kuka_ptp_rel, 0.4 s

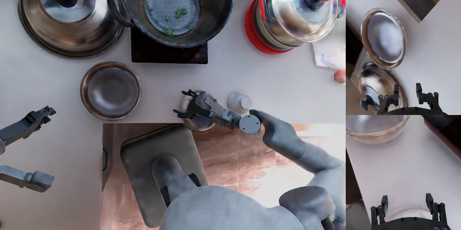R joints -14 56 -21 -131 42 37 1, 345 -100 43, 55 56 -62, 71 -70 0, 69. L joints -72 76 69 -92 -2 -52 -62, 430 301 173, 25 -52 -82, -34 74 -58, 31. Camera 356 82 766, -6 -18 -98, -32 -93 19

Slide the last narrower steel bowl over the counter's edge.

R: PTP_REL {A1 -6.57, A2 3.76, A3 3.90, A4 -1.84, A5 0.92, A6 -3.95, A7 -0.37}
R: GRIP(70.4)
L: GRIP(31.8)
